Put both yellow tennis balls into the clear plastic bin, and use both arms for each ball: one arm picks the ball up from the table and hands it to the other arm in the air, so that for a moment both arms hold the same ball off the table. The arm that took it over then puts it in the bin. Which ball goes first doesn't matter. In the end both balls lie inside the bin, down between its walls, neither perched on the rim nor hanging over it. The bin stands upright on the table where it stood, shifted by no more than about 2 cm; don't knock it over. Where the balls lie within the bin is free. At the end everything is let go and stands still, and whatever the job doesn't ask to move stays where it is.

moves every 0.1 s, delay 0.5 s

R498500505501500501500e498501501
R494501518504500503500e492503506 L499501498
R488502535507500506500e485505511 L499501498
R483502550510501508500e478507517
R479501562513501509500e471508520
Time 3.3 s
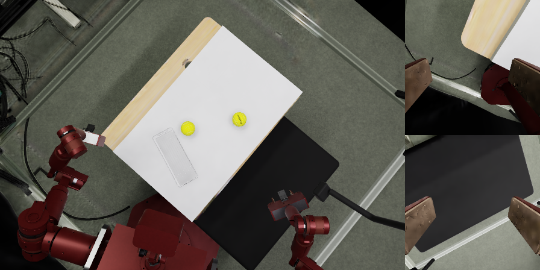C583 R584856229504597525591486539074e596840167 L385853286500600500597500476074e355835251

R475501570514501510500e466507523
R472501574514502510500e462506525
R469502575515502510500e458504524
R466503572514502509500e456502522
R464504567512502507500e456499522
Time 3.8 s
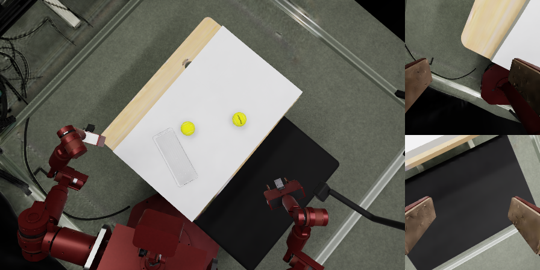C583 R579857242496594534592490538074e591842171 L385853286500600500597500476074e355835251

R463504558511501505500e459497519
R462505552510501504500e460496516
R463505543508501503500e464495513
R467504533506500502500e470494511
R474503523504500501500e478495508
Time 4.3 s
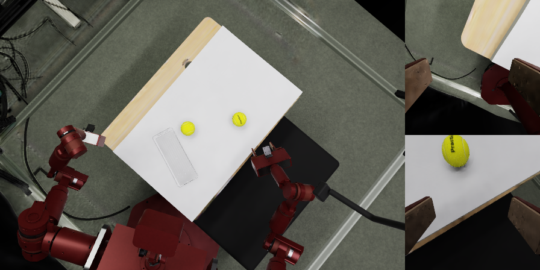C583 R562857284480578560594498533074e569844183 L385853286500600500597500476074e355835251

R485501513e488497504
R493501505e495499502
R498501501
hold
hold
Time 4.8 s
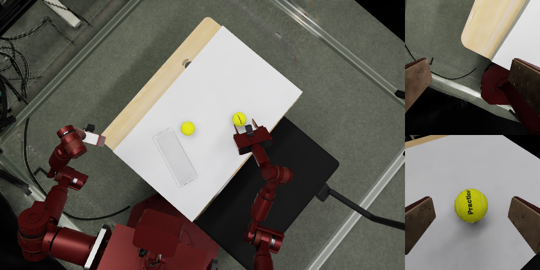C583 R545859306477566571595500531074e551842190 L385853286500600500597500476074e355835251

hold
hold
hold
R501506501
R502512502
R503514503
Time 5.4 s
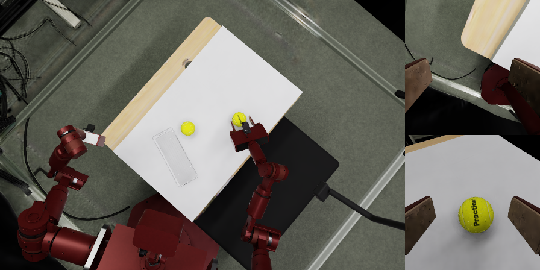C583 R541859310477565573595500531074e548841192 L385853286500600500597500476074e355835251

R503514502
R503513502
R502510502
R500509503
R500509503
R499509503
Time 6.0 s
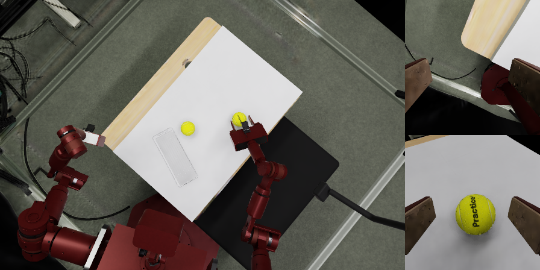C583 R541864311477565572595500531074e548842191 L385853286500600500597500476074e355835251

R499508503
R499507502
R499506502
R500505502
R500505502
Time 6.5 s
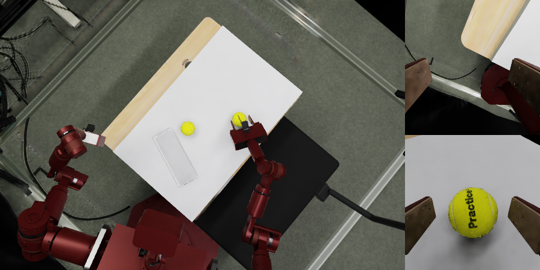C583 R542869312477565572595500531074e549842191 L385853286500600500597500476074e355835251

R499505501
R499504501
R500503501
R500503501
R500503501
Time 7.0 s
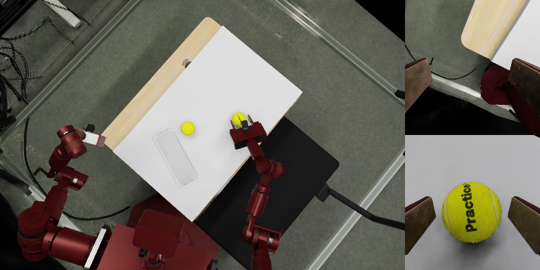C583 R542873313477565572595500530074e549842191 L385853286500600500597500476074e355835251

R500503501
R500503501
R499503501
R499502501
R500502501
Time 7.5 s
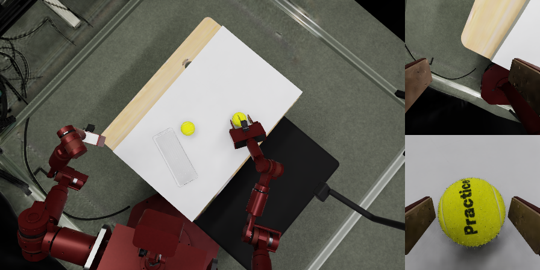C583 R542875314477565572595500530074e549842191 L385853286500600500597500476074e355835251

R500502501
R500502501
R500502501
R499502501
R499502501
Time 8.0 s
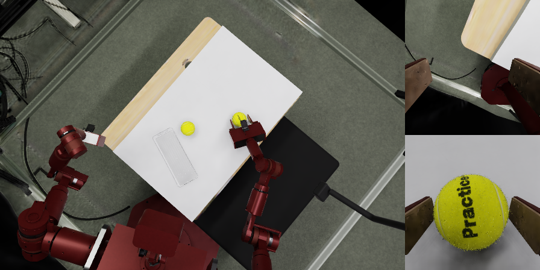C583 R542876314477565572595500530074e549842191 L385853286500600500597500476074e355835251

R500502501
hold
hold
hold
hold
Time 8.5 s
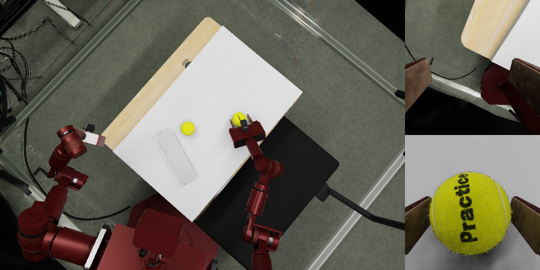C583 R542877315477565572595500530074e549842191 L385853286500600500597500476074e355835251

hold
R500501500501500500460
R500500500501500500460
R500500499500500500460
R500500500500500500460
R500501500500500500460
hold
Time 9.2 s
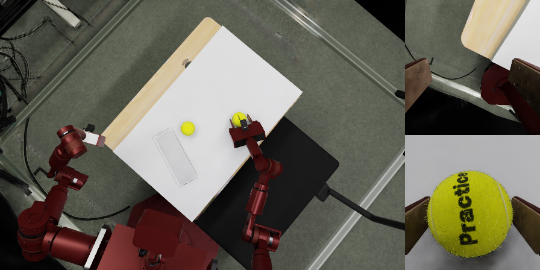C583 R542877315477565573595500530068e549841192 L385853286500600500597500476074e355835251

R496486499501500502490
R491473498502500504490
R479468495504501507490
R466468492505501510490
R462470491505500511490
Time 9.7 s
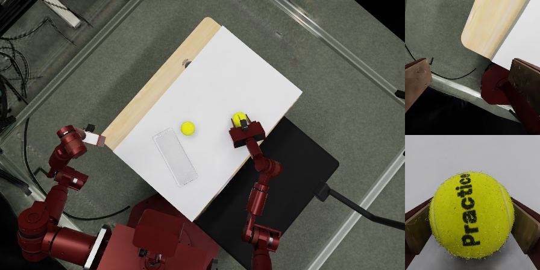C583 R542877315477565573595500530060e548842191 L385853286500600500597500476074e355835251

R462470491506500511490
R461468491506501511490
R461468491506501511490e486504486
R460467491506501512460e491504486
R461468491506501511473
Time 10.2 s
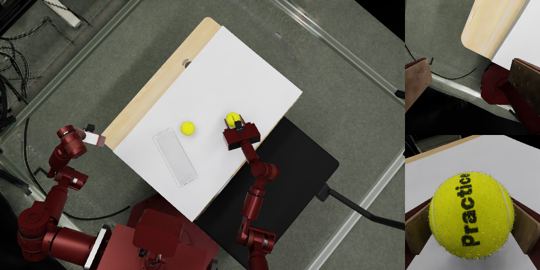C583 R531863312470557577595509530060e543843188 L385853286500600500597500476074e355835251

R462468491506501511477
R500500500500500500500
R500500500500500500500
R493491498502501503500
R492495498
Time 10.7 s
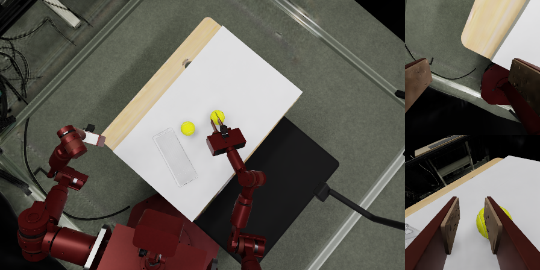C583 R513848308462543582592525530023e535844181 L385853286500600500597500476074e355835251

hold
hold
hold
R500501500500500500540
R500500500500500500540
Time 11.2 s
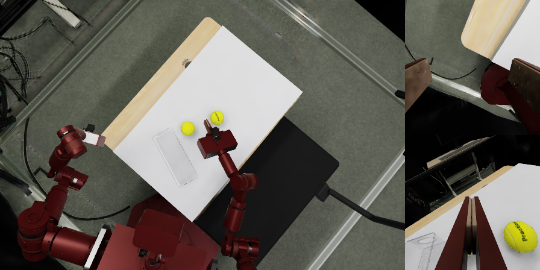C583 R503839305458535584590531532000e529843178 L385853286500600500597500476074e355835251

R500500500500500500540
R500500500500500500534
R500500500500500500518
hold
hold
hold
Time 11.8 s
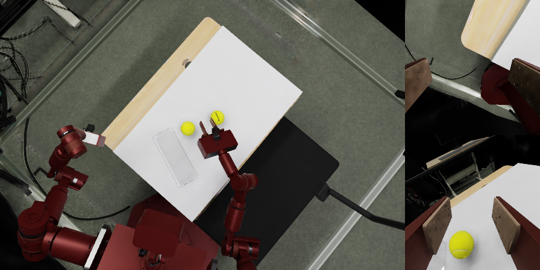C583 R503840305458535584590531531048e529843178 L385853286500600500597500476074e355835251

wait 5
R507513504500502494500e509503500
R524539510500506482500e529510499
R539556512501507472500e544513497
R533544508502504477500e536509497
R517519503502502489500e517504498
R504503500
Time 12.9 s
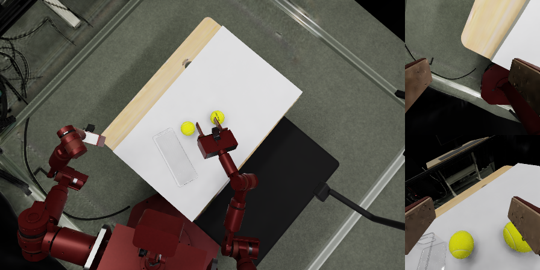C583 R504841306460535585590530530074e530844178 L385853286500600500597500476074e355835251

hold
hold
hold
R499505503
R499511505
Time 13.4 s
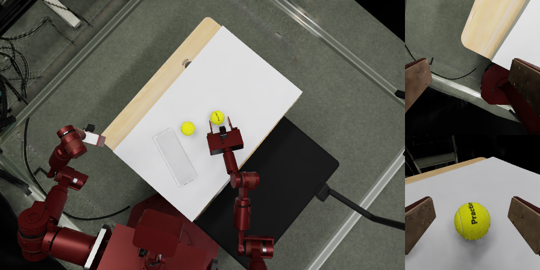C583 R518859310480543588597500523074e544848177 L385853286500600500597500476074e355835251

R500512505
R500512505
R500512505
R500509504
R499508503
R499508503
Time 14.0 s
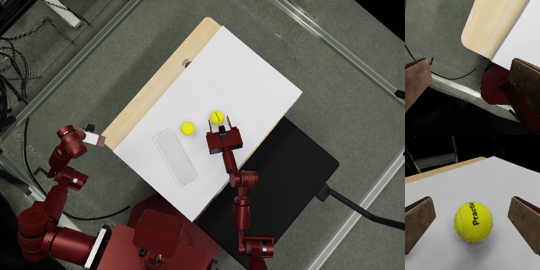C583 R517861311480542588597500522074e544848178 L385853286500600500597500476074e355835251

R500509503
R500508503
R499507503
R499506502
R500505502
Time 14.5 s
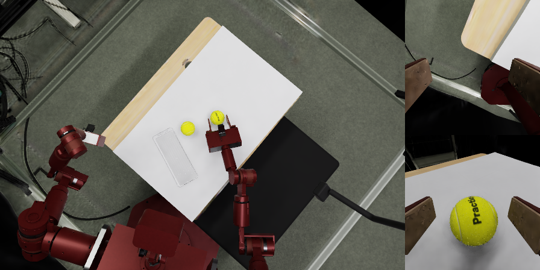C583 R516867313480542588597500523074e545847179 L385853286500600500597500476074e355835251

R500505502
R500505502
R500504501
R500503501
R500503502
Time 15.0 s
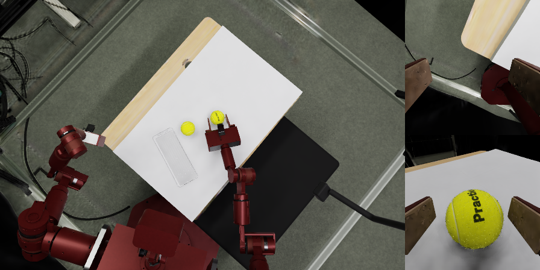C583 R516871315480542588597500523074e546847180 L385853286500600500597500476074e355835251

R500503502
R500503501
R500503500
R500502501e495499500
R500502501e494499500
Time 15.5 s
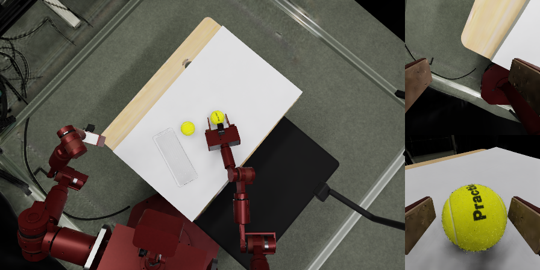C583 R516874316480542588597500523074e546847181 L385853286500600500597500476074e355835251

R500502501
R500502501
R500502501
R500502500
R499502501
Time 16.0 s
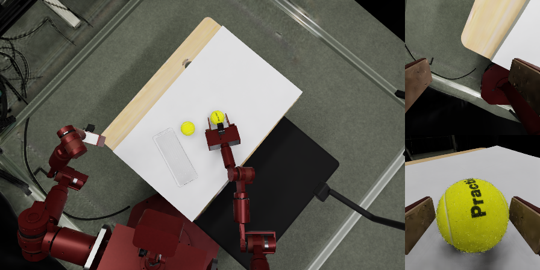C583 R516875316480543588597499523074e546847181 L385853286500600500597500476074e355835251

R499502501
R500502501
hold
hold
hold
